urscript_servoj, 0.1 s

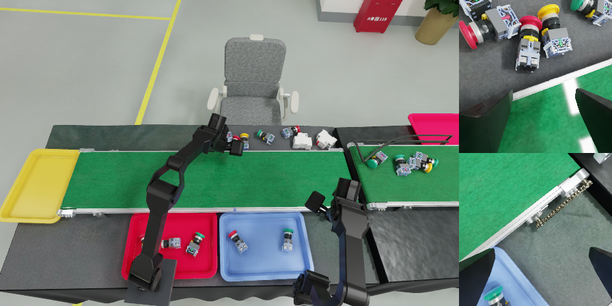R joints -14 62 47 -50 9 16, 236 -338 178, 37 -25 -90, -54 -84 1, 85. L joints -18 131 102 -30 11 -11, 521 42 100, 43 -35 -84, -24 -93 26, 58. Camera -86 5 1001, 54 2 -84, 8 -100 2
servoj([-0.2511, 1.0883, 0.8183, -0.8645, 0.1489, 0.2862]) # right
rq_move(3) # right
servoj([-0.3177, 2.2896, 1.7875, -0.5183, 0.1954, -0.1950]) # left
rq_move(83) # left

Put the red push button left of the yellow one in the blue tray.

rq_move(2) # right
servoj([-0.2853, 2.4003, 1.9726, -0.5813, 0.2071, -0.2118]) # left
